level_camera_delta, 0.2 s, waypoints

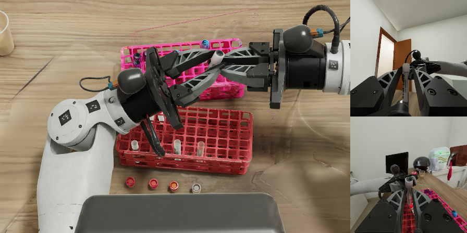R 56 626 407, -98 16 13, 15 14 98, 12. L 56 612 410, 87 -40 28, 30 0 -95, 28. Camera 859, -1 89 45, 100 1 0

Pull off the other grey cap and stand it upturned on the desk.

R500500500500500500488 L500500500500500500497
